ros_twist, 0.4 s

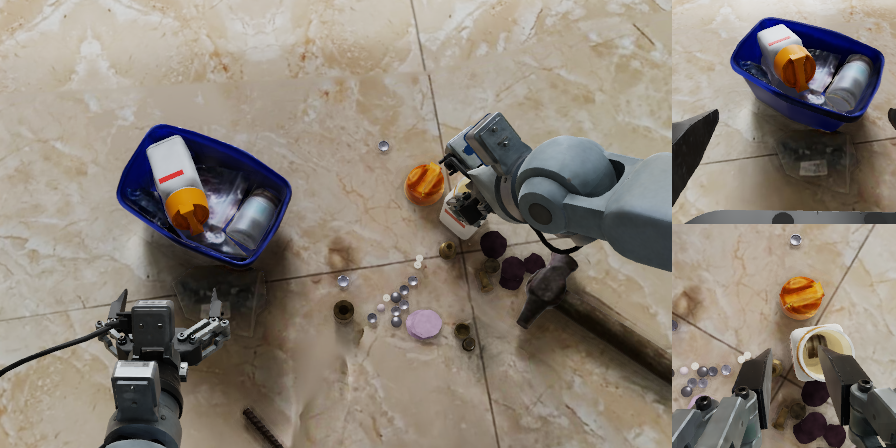R 504 -155 150, 31 19 -93, 55 -83 1, 32. L 423 213 213, 80 -12 -59, -14 -99 1, 101. Camera 104 67 1436, 29 -5 -96, -15 -99 0

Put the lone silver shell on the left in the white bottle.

right_twist: {linear: {x: -0.072, y: 0.211, z: -0.119}, angular: {x: -0.01, y: 0.07, z: -0.93}}
right_gripper: {position: 0.032}
left_twist: {linear: {x: 0.000, y: 0.000, z: 0.000}, angular: {x: 0.00, y: 0.00, z: 0.00}}
left_gripper: {position: 0.101}
